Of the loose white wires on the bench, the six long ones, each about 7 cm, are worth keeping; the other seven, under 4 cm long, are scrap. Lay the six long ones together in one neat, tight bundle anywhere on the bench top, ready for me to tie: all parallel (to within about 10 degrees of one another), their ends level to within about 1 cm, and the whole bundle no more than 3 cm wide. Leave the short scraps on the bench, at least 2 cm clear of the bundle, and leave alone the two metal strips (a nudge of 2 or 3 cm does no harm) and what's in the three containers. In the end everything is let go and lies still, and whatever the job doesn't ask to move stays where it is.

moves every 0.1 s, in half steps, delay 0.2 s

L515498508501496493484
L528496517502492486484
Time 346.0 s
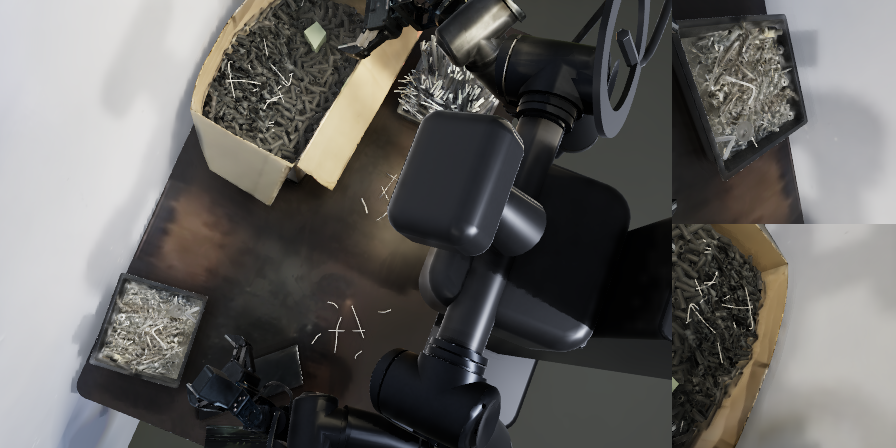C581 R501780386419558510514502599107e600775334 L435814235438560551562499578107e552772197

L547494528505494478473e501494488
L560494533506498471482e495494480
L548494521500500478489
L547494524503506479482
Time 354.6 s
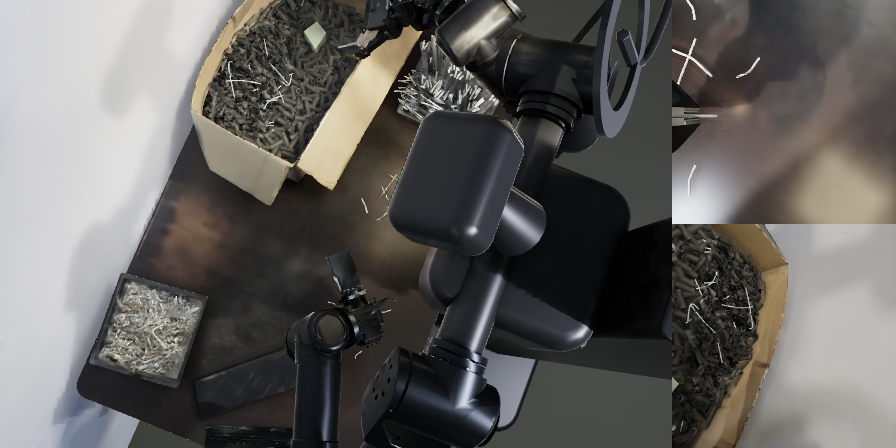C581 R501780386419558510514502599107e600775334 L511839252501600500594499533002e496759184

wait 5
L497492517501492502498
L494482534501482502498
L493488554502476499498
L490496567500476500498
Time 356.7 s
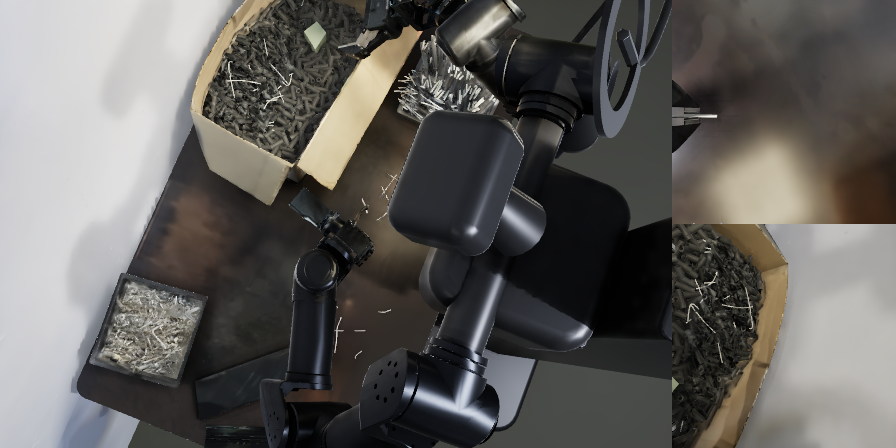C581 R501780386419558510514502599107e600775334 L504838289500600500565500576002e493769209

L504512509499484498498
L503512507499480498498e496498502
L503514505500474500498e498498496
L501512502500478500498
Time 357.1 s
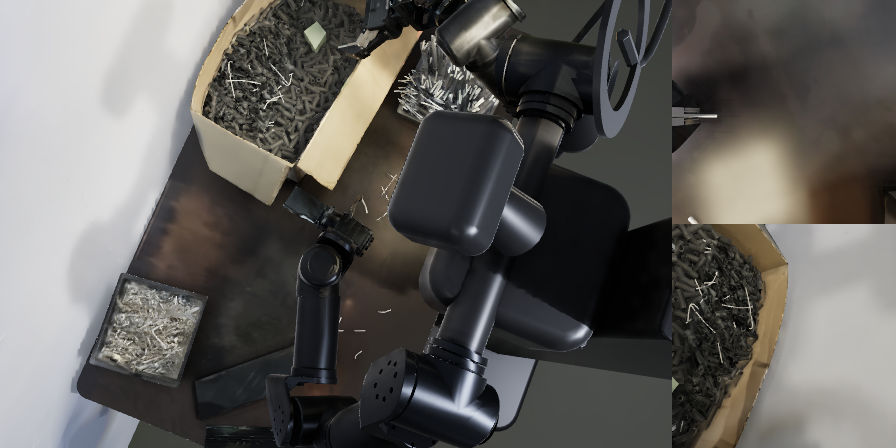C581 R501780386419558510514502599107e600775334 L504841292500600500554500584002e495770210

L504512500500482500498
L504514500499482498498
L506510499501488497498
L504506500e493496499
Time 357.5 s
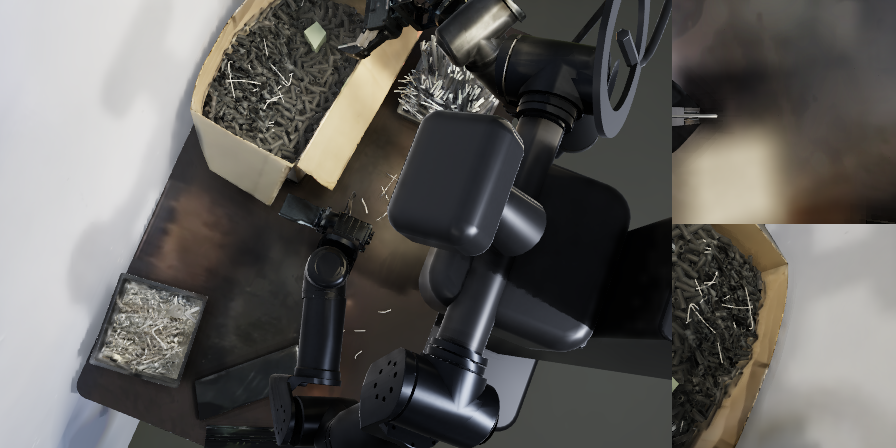C581 R501780386419558510514502599107e600775334 L503843292499600500541500591002e496770210

L504502500e488494499
hold
hold
hold
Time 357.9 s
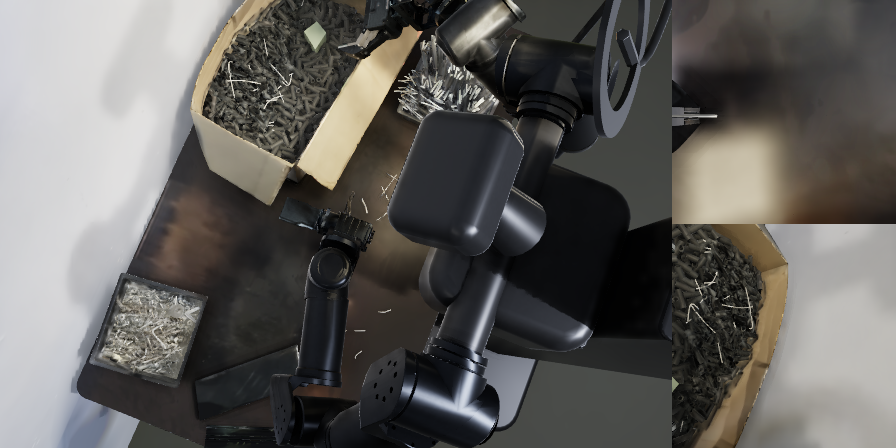C581 R501780386419558510514502599107e600775334 L504843292500600500539500592002e496770210

hold
L502502499500500500514
L502502499500500500509
L500500500500500500506
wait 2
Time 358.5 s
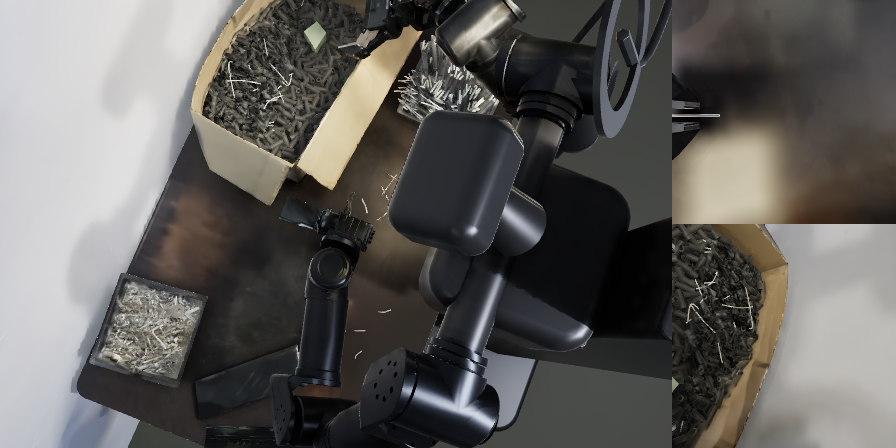C581 R501780386419558510514502599107e600775334 L504843292500600501539500592011e495770210

hold
L499486494500508500500
L499470489498518501500
L493464468498528501507
L491466449501536502507
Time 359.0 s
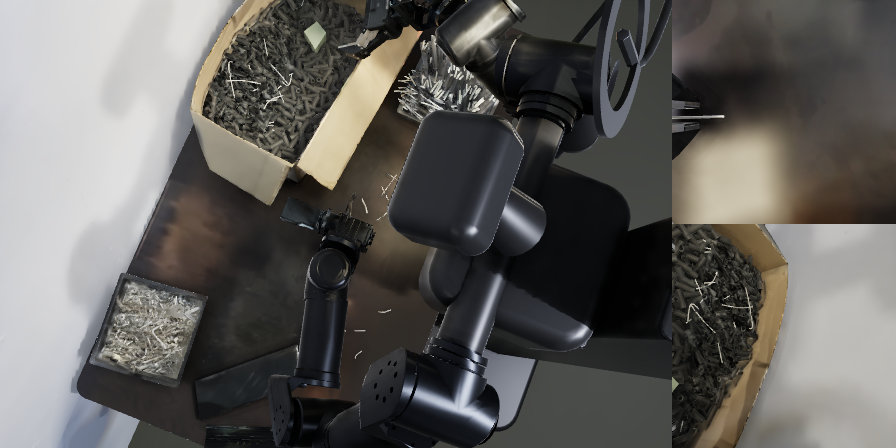C581 R501780386419558510514502599107e600775334 L504842291500600500543500591011e494769209

L487480431501536502509e452452452
L490490429500532500505e455450453
L488496442499524503500
L491498444501524502500
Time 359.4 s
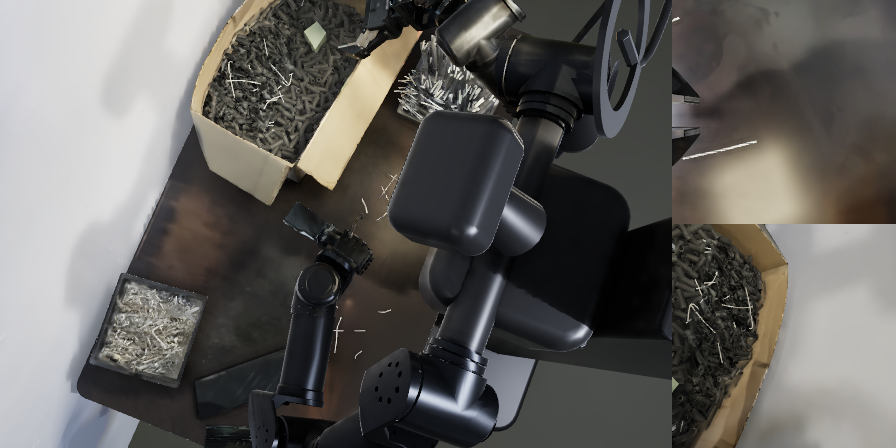C581 R501780386419558510514502599107e600775334 L504837280501600500563499578019e488763202

L494498436500530500500
L490498438498524501500
L489498441499524503500
L492498433500528500500
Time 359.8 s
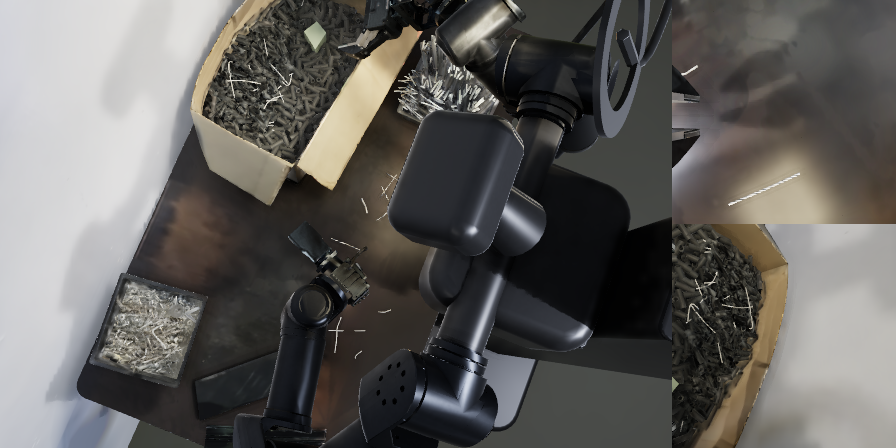C581 R501780386419558510514502599107e600775334 L502836268500600500576500565021e484755193

L494500441500524500500
L490500443499526503500
L495500443500528500500
L493500448500524500500
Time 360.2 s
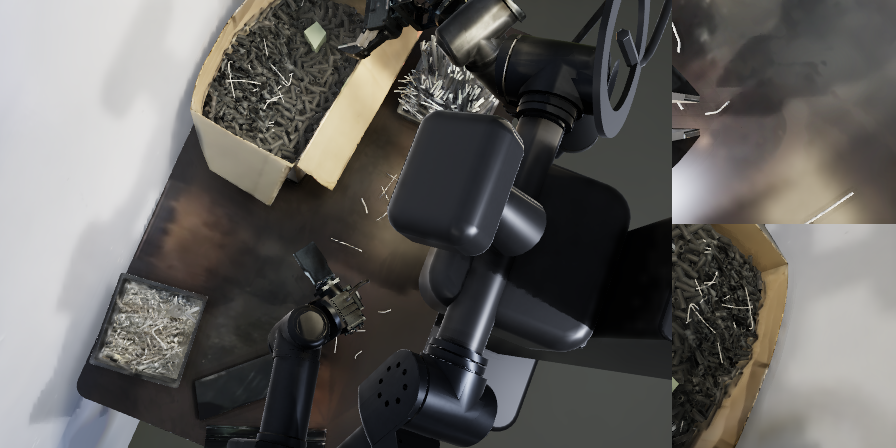C581 R501780386419558510514502599107e600775334 L501836256500600500587500550021e483749186

L494502461498524501500
L498504468498526501500
L497504475500524500500
L498500486500514500500
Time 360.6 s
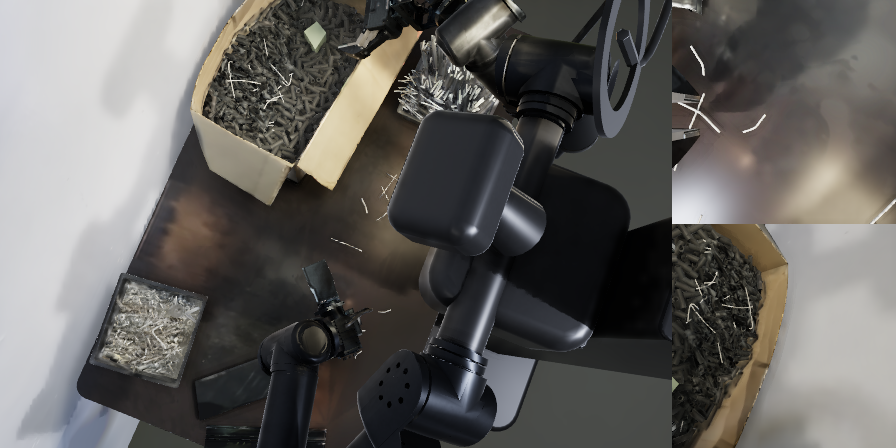C581 R501780386419558510514502599107e600775334 L500837246500600500595500532021e482745182

L497502488500518500500
L498504487500524500500
L498504487500524500500
L500504491500528500500
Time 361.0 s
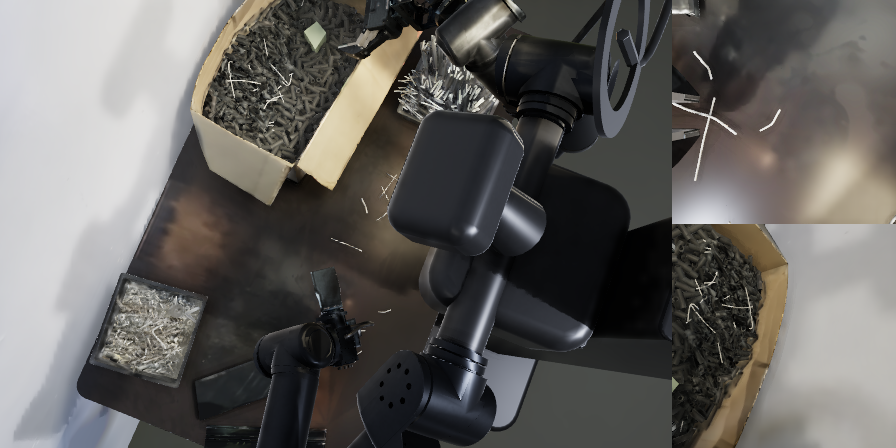C581 R501780386419558510514502599107e600775334 L499838243500600500598500518021e482743181

L498506492500536500500
L500508496500532500500
L502508499500524500500
L503504501500514500500
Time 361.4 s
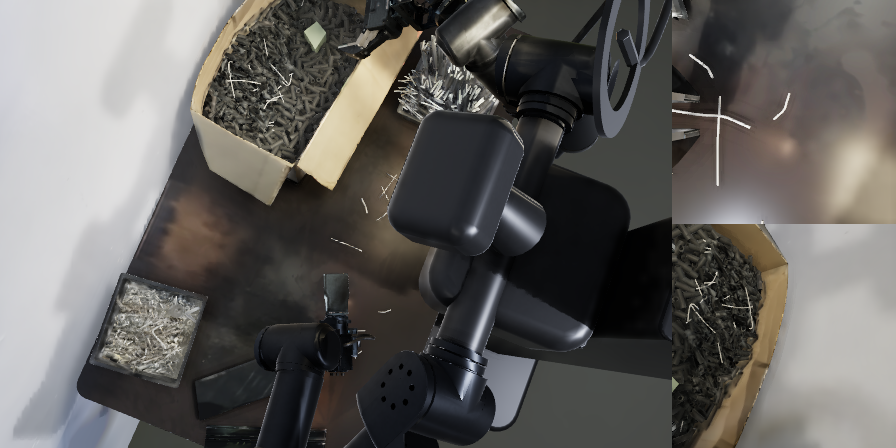C581 R501780386419558510514502599107e600775334 L499840240500600500600500497021e480742182

hold
hold
hold
hold
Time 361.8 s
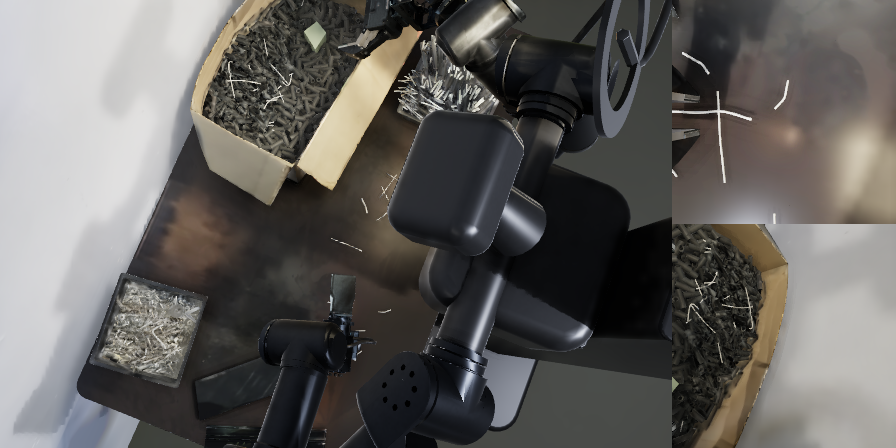C581 R501780386419558510514502599107e600775334 L499840240500600500599500488021e479742183

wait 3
L498506501
L498512501
L498516501500502500500
L500516500
L500512500500500500495
L500508500500500500495
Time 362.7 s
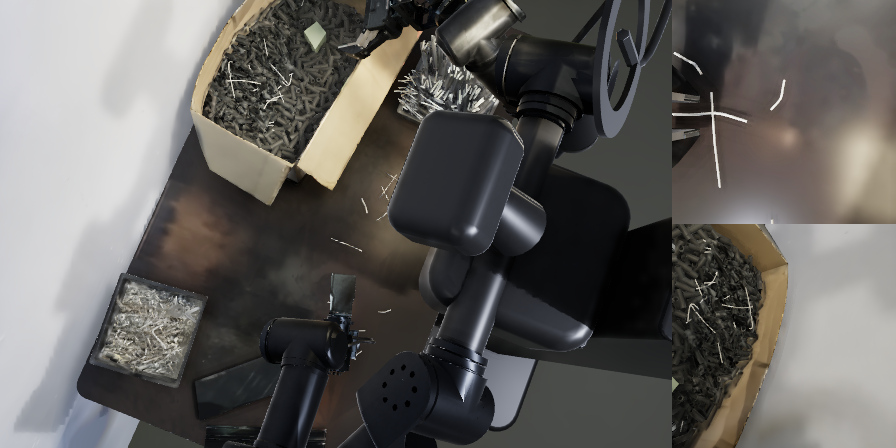C581 R501780386419558510514502599107e600775334 L499843241500600500599500487021e479743184

L502506499500500500490
L502506499500500500492
L499504498500500500491e490494507
L502502499499500498495e490492507
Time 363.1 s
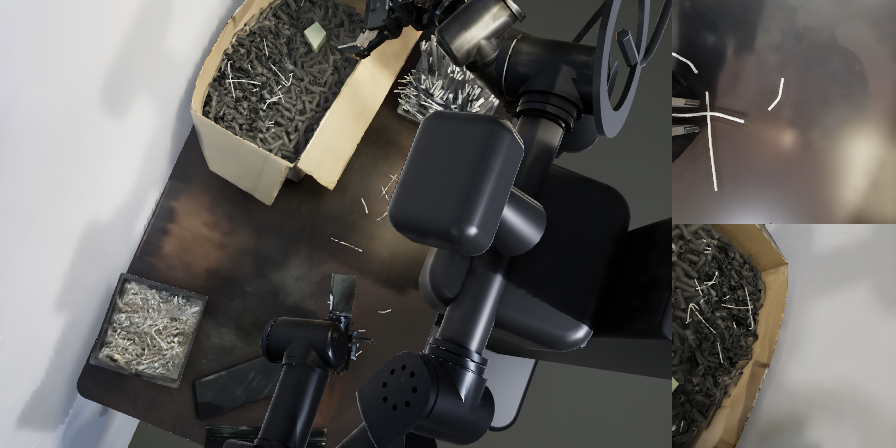C581 R501780386419558510514502599107e600775334 L499844241499600500599501487012e479743184

L499502498500500500493
hold
hold
hold
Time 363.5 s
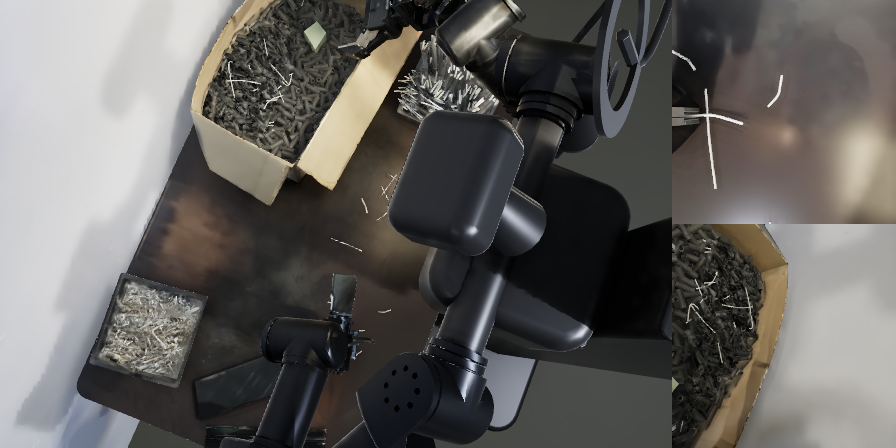C581 R501780386419558510514502599107e600775334 L499844241500600500599500486002e478743185

hold
L497492499
L497484499
L499472498
L496466500
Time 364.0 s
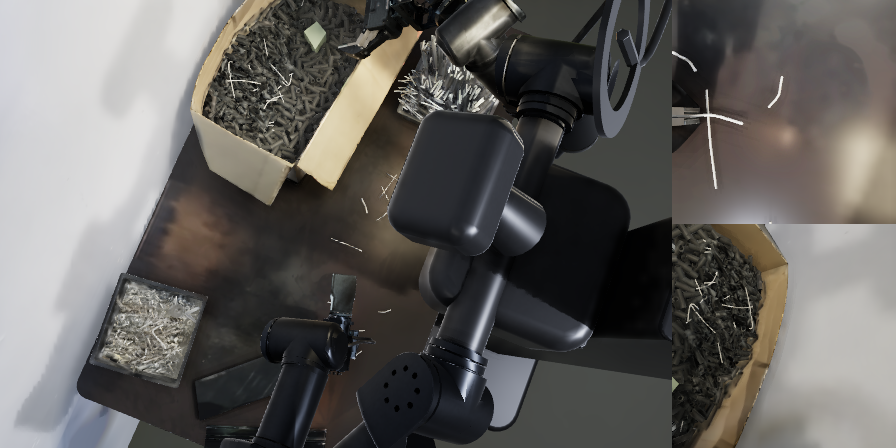C581 R501780386419558510514502599107e600775334 L499843241500600500599500487002e478742185

L495478503
L495492503
hold
hold
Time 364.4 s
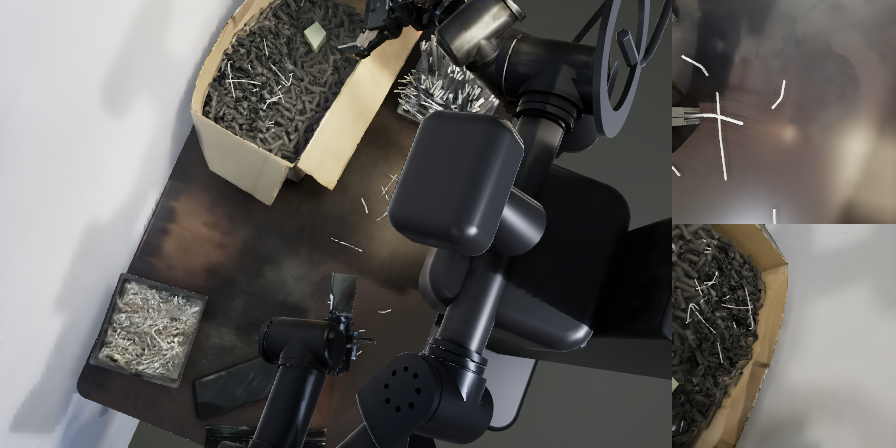C581 R501780386419558510514502599107e600775334 L499839241500600500599500487002e478741184

L500492509498490501498
L504486518498482501498
L506490535500472500498
L507494543502466499498
L508498558502464499498
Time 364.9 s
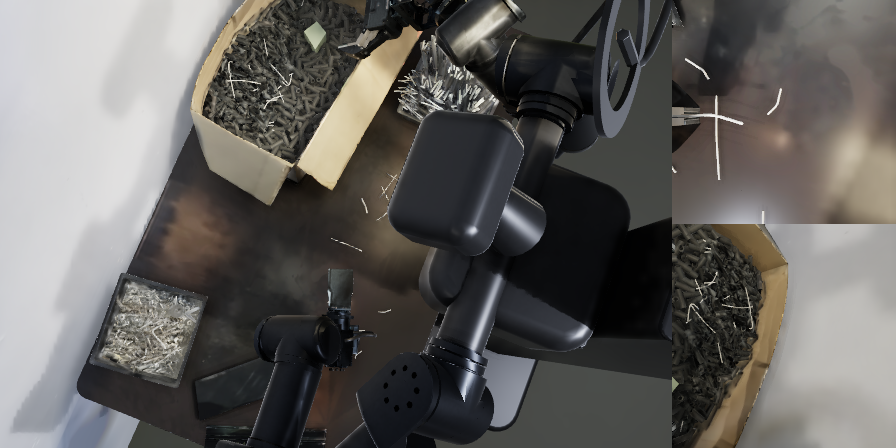C581 R501780386419558510514502599107e600775334 L499837243499600499600500496002e478742185

L511500565500462500498
L514504571500464500498
L516504570501464497498
L512504543501478497498
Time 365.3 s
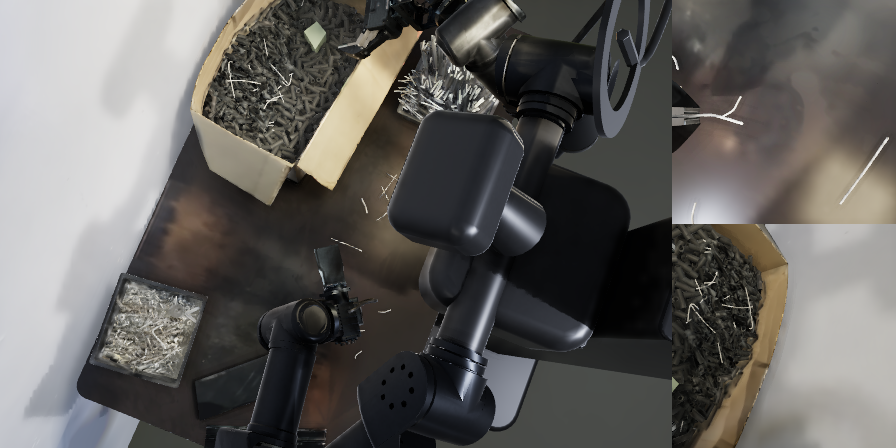C581 R501780386419558510514502599107e600775334 L501836255499600500597501522002e479748190

L510502544500478500498
L512502558500470500498
L514502547502480499498
L513504545499478498498
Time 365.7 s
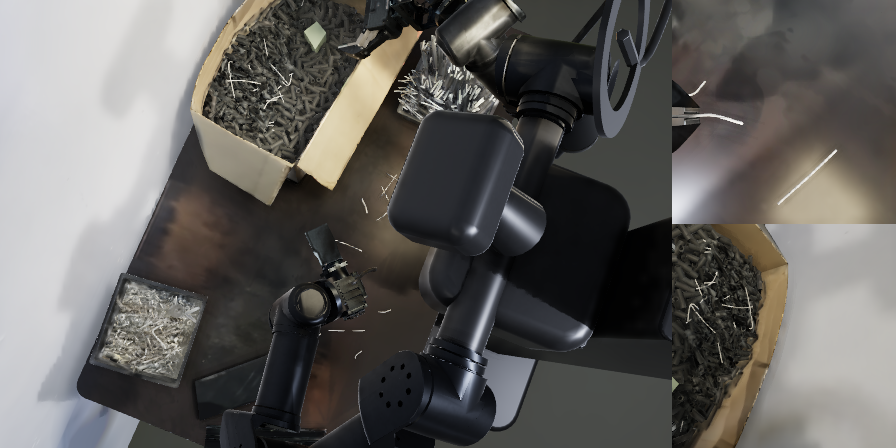C581 R501780386419558510514502599107e600775334 L503836266499600500591501542002e480753196

L513504560499468498498
L514502547502480499498
L513506536499478498498
L508508540497470499498
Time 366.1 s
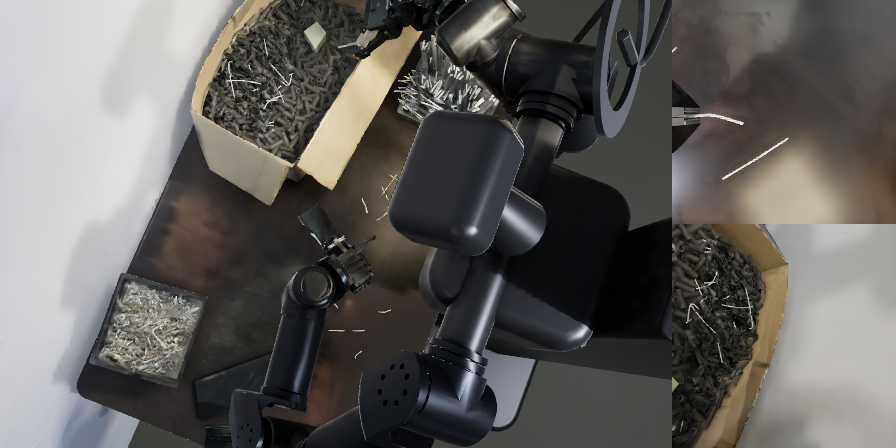C581 R501780386419558510514502599107e600775334 L505836277500600501582500558002e482759203

L512506534501480497498e501508524
L510510526502480499498e499504516
L504512522498478501498
L507512523500480500498
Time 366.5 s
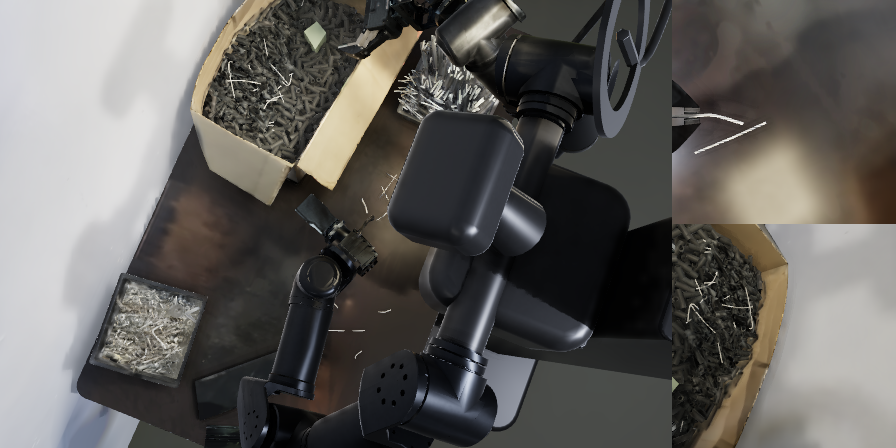C581 R501780386419558510514502599107e600775334 L506837283500600500571500570002e484762207

L509508514499488498498
L506510508499482498498
L504512509500474500498e505504502
L507512505500476500498e501502502
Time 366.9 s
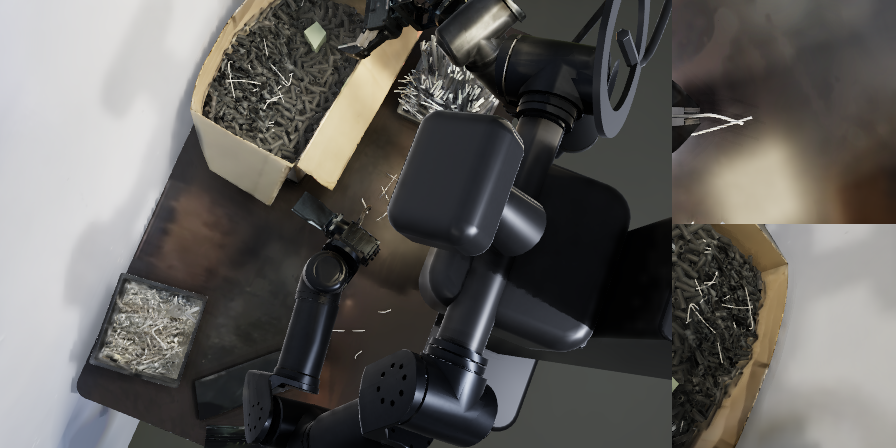C581 R501780386419558510514502599107e600775334 L506839287500600500562500579002e485763209

L507510505500476500498
L503510507500470500498
L508508503499478498498
L509508500501484497498
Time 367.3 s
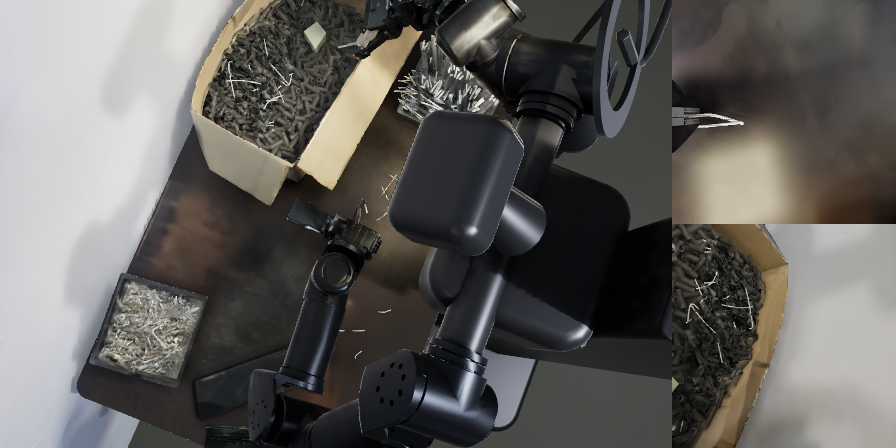C581 R501780386419558510514502599107e600775334 L506841288499600500545500589002e487764209

L504508500499482498498
L506506499499488498498e498500501
L504504500e493496503
hold
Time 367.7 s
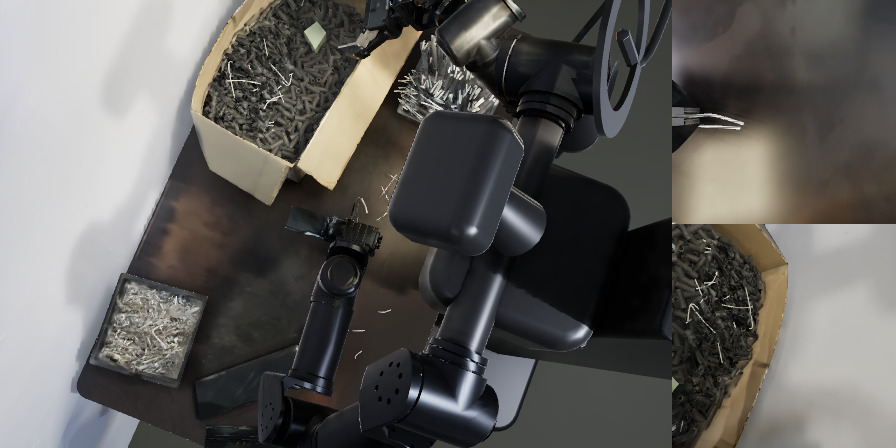C581 R501780386419558510514502599107e600775334 L507843289500600500533500594002e490766208

hold
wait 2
L500500500500500500514
L500500500500500500509
L500500500500500500506
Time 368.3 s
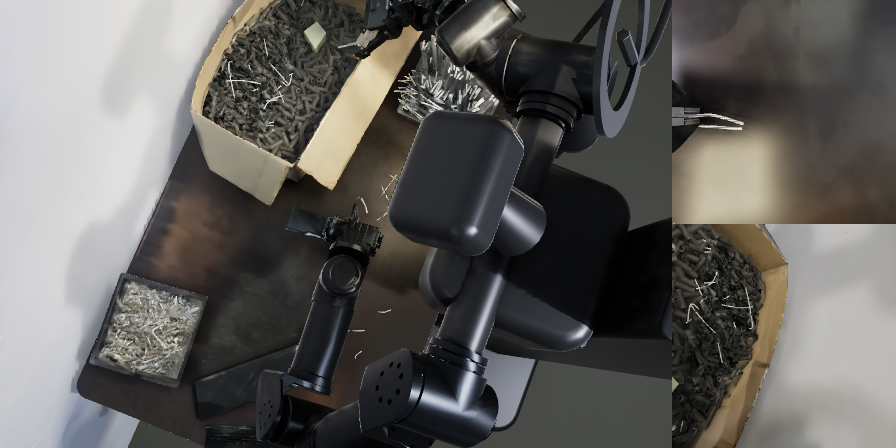C581 R501780386419558510514502599107e600775334 L507843289500600500532500595003e489766208

hold
hold
hold
L500482491500496500500
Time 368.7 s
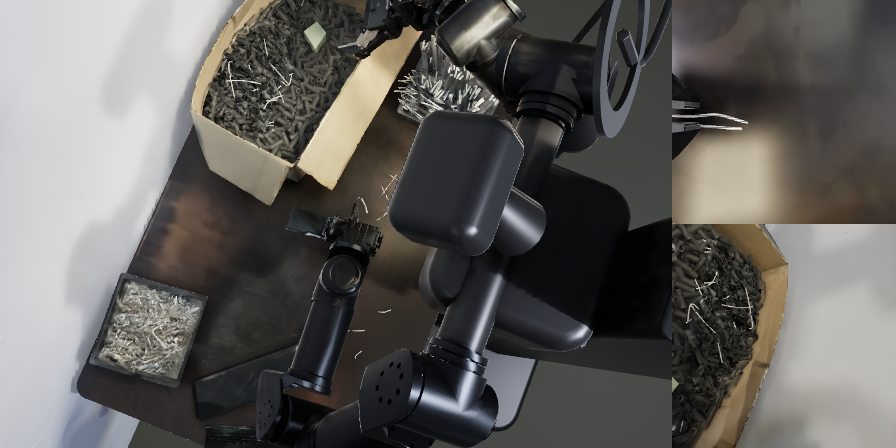C581 R501780386419558510514502599107e600775334 L507843289500600500532500595011e489766208

L498466483500494500500
L499468456500492500507
L498480436500490500507
L499486425499490498505
L500492427499492498505e496464436
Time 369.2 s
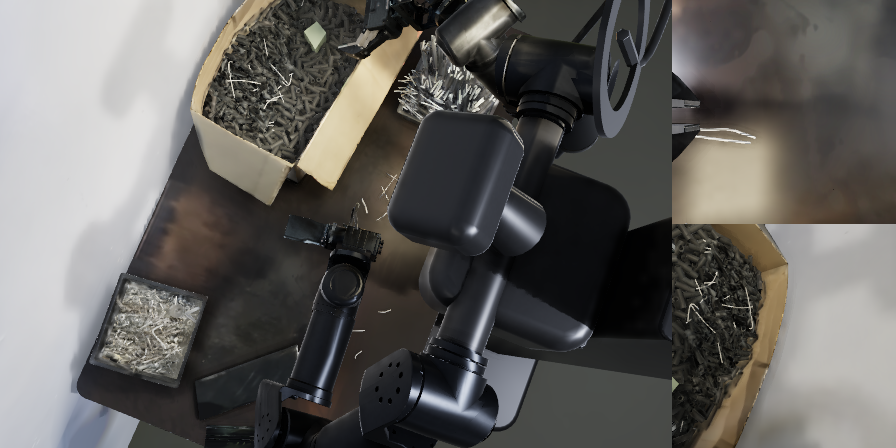C581 R501780386419558510514502599107e600775334 L507837284500600500528500596014e489763202

L498498426500492500500e498460436
L496500422498492501500
L498500445498494501500
L503502445497494499500
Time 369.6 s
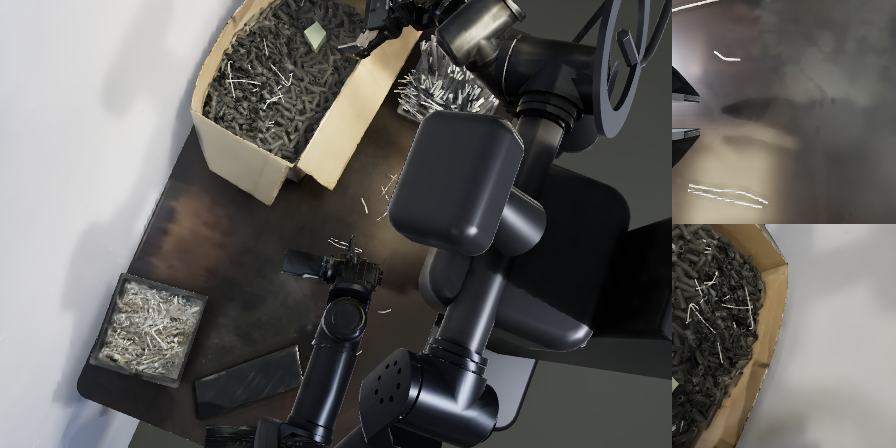C581 R501780386419558510514502599107e600775334 L506836269500600501522499598020e489757189

L501502437500494500500
L499506429498492501500
L503504441499494498500
L502502468
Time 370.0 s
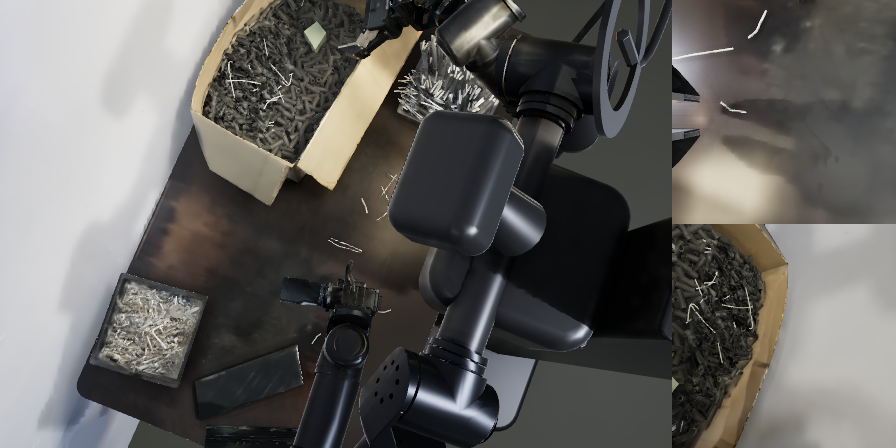C581 R501780386419558510514502599107e600775334 L505836258499600501517499599021e490751180

L501504475497496499500
L503506474500494500500
L501506471500492500500
L503506474497494499500
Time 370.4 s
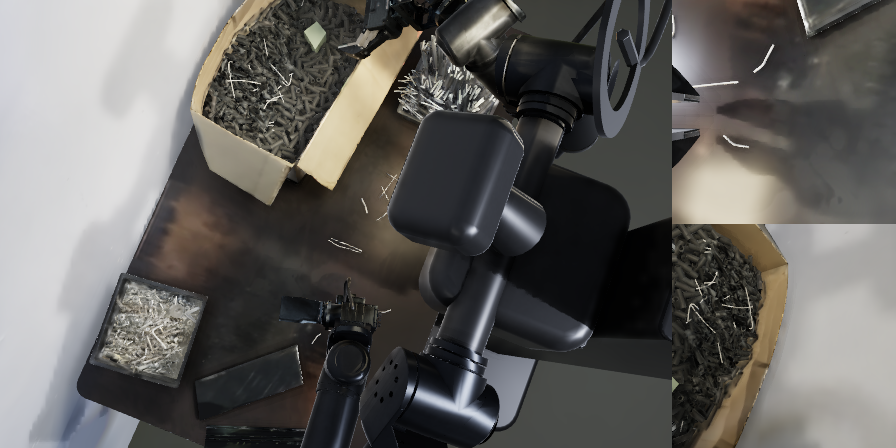C581 R501780386419558510514502599107e600775334 L505837251500600501514499599021e492747175

L504504485
L504504489499494498500
L503506488500492500500
L502508486500492500500
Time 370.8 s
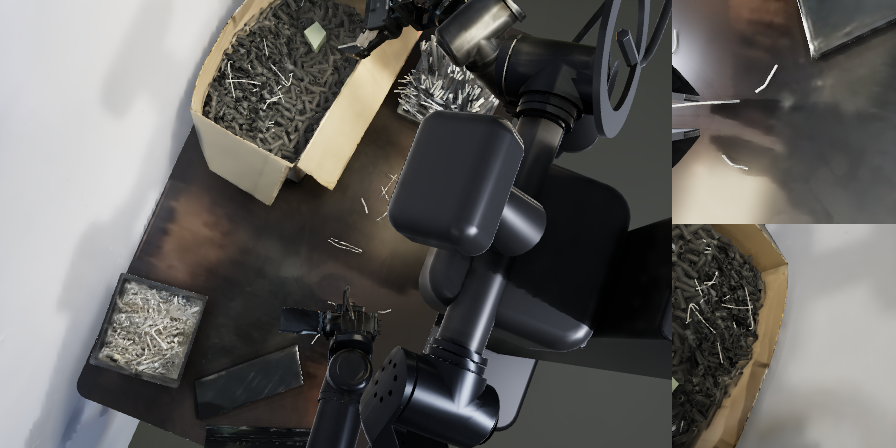C581 R501780386419558510514502599107e600775334 L505838248500600500510500600021e493745172

L503510488499492498500
L501512488497492499500
L501510493
L501504497
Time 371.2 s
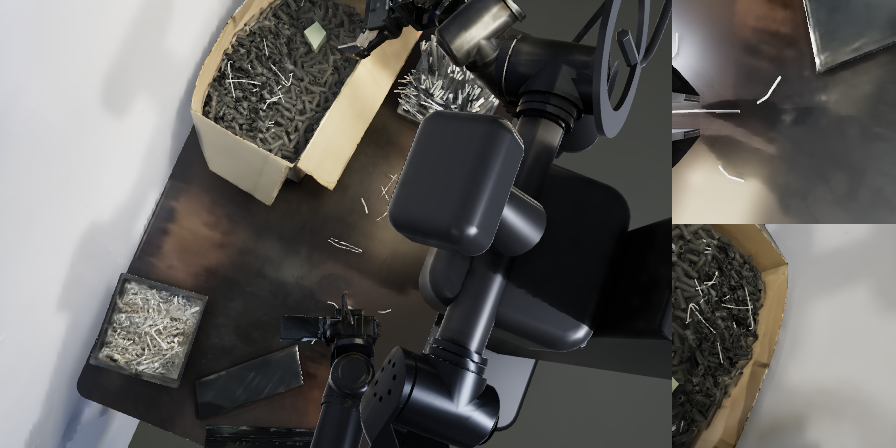C581 R501780386419558510514502599107e600775334 L505840246500600500504500600021e494744171

hold
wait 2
L502506499
L503512501
L501516502
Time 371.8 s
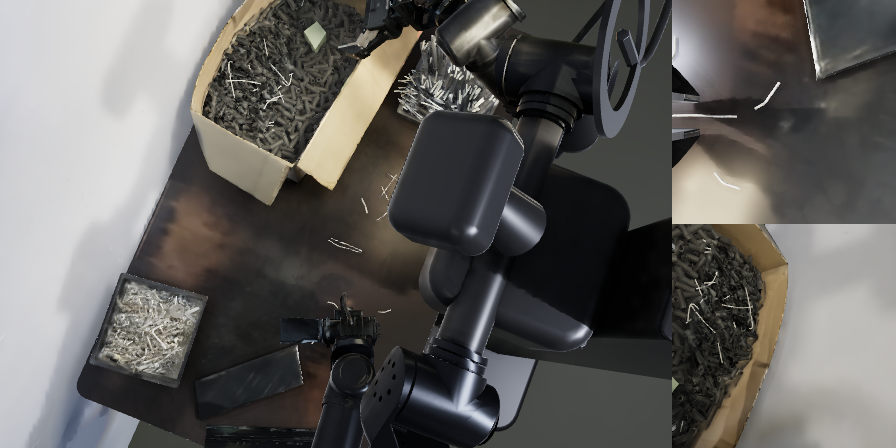C581 R501780386419558510514502599107e600775334 L505840245500600500502500600021e494745171

L501516502
L502512499500502500495
L504510498500502500495
L504506498500500500490
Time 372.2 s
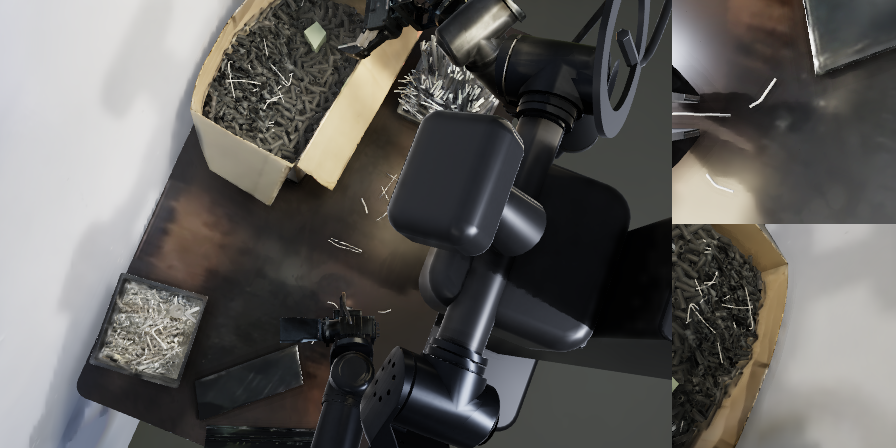C581 R501780386419558510514502599107e600775334 L505843246500600500502500600020e494746172

L504504500500500500492
L503504501500500500491
L502504499499500498495
L502502499499500498493
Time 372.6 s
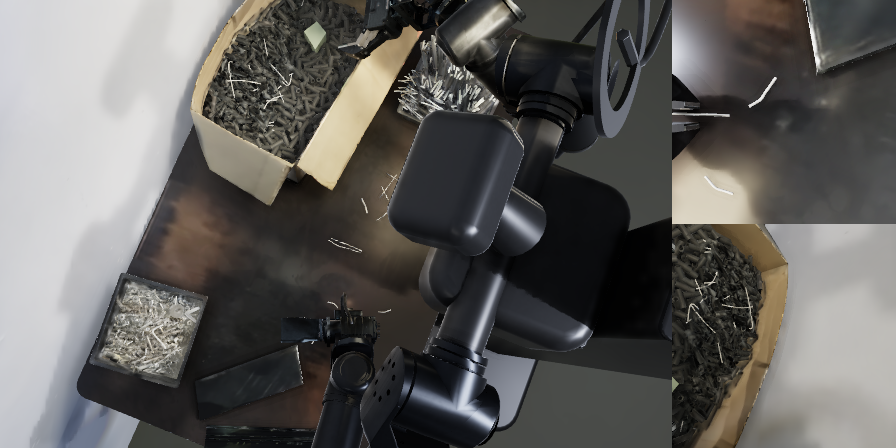C581 R501780386419558510514502599107e600775334 L505844246499600500503500600008e494746172

hold
hold
hold
hold
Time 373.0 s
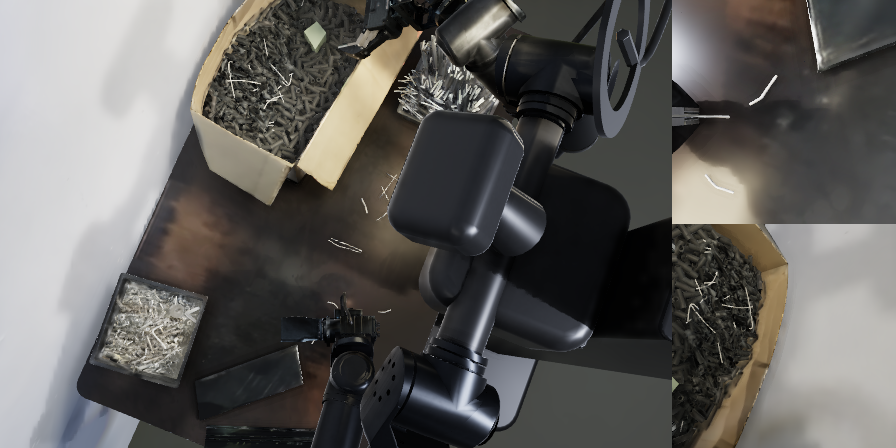C581 R501780386419558510514502599107e600775334 L505844246500600500503500600002e494746172

L501492497
L501484497
L499472498
L496466497
L497476499
L497492499
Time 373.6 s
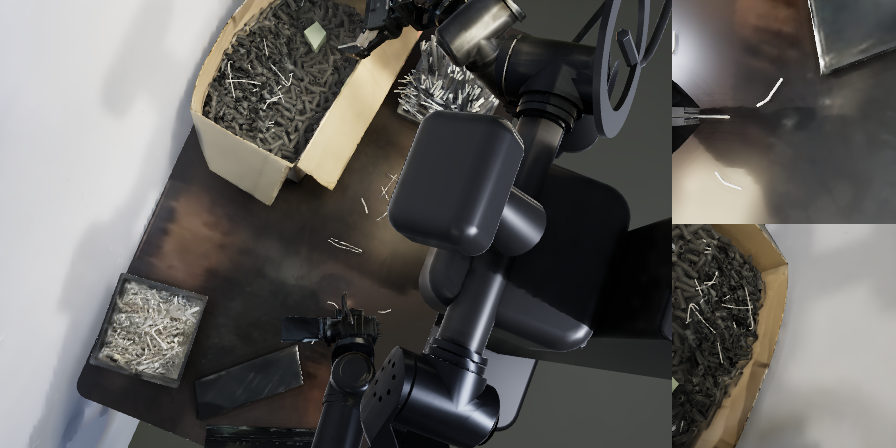C581 R501780386419558510514502599107e600775334 L506841246501600500503500600002e494745172

hold
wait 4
L499490516501504502498
L500482533501508502498
L503484561502510499498
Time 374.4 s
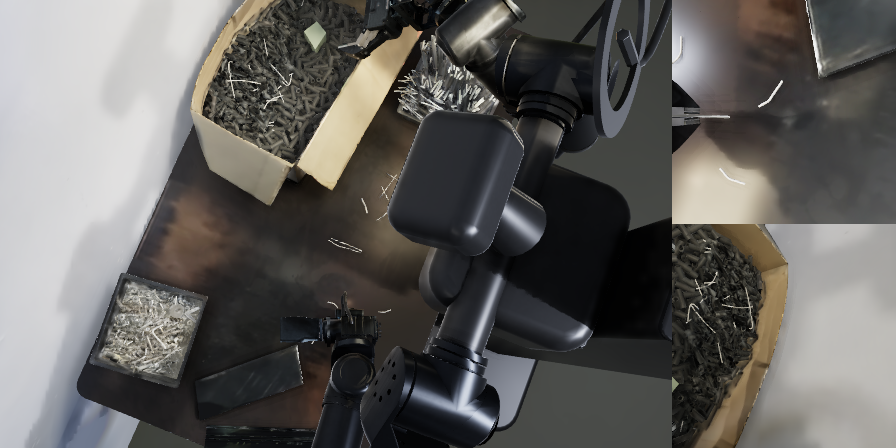C581 R501780386419558510514502599107e600775334 L505838246500600499503501600002e493745172

L501492575502510499498
L499496580503512501498
L500498578503512501498
L500498578502510499498
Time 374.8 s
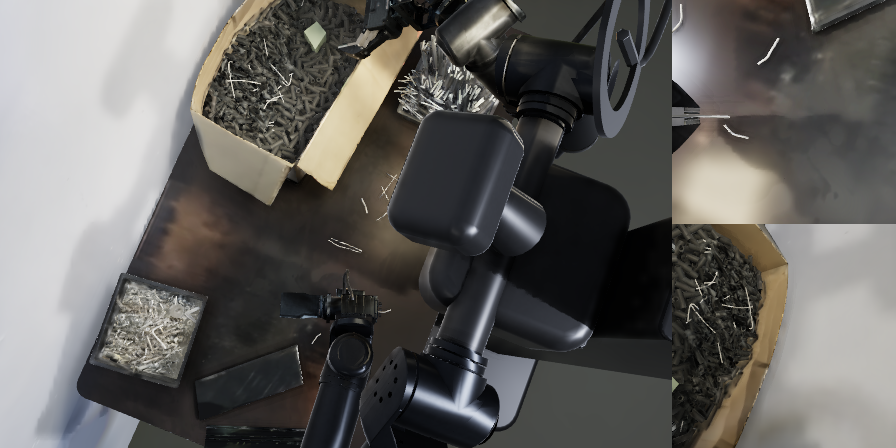C581 R501780386419558510514502599107e600775334 L506836257500600499510501600002e492751179

L501498580502510499498
L500498555503508501498
L502502555501508502498
L501506562500508500498
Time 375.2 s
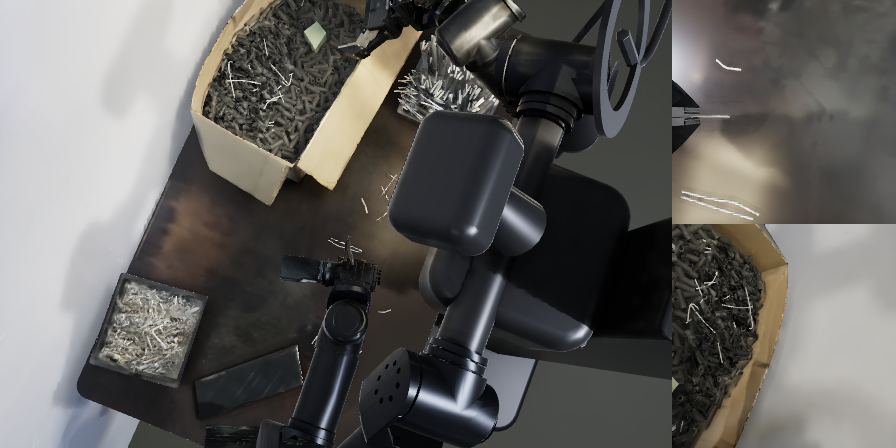C581 R501780386419558510514502599107e600775334 L506836271500600500517500599002e489758191

L503502572502510499498
L499502554500508500498
L501506544500508500498e480502550
L501510535500508500498e479498543
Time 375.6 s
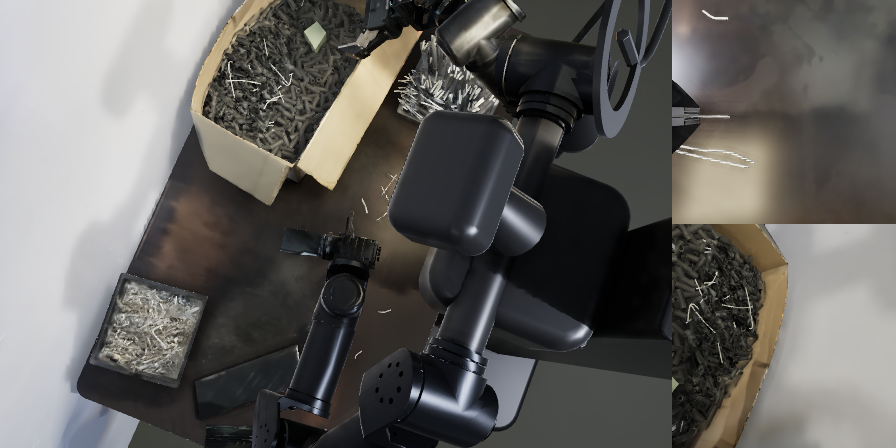C581 R501780386419558510514502599107e600775334 L506837282500600500522500597002e487762201

L499510531501510502498
L501508524501508502498
L502506514
L503508512502506499498e483490519
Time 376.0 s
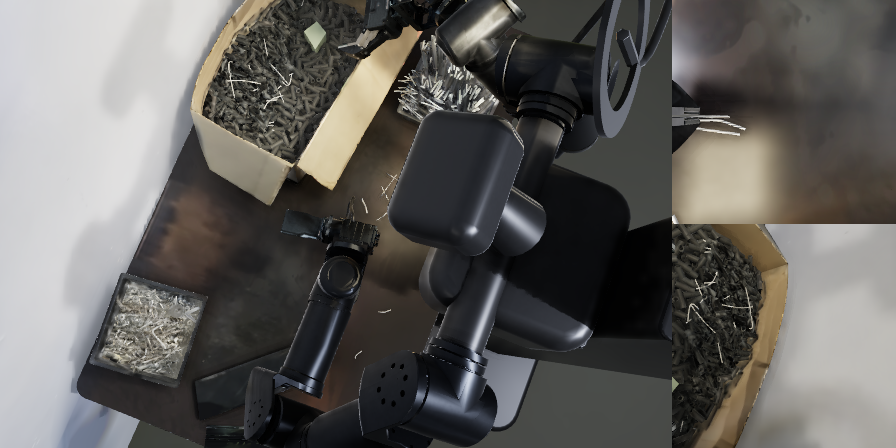C581 R501780386419558510514502599107e600775334 L506839289499600500528501596002e484762209

L503510510501510497498e479488521
L498508510500512500498
L500506509501508502498
L503508507500506500498
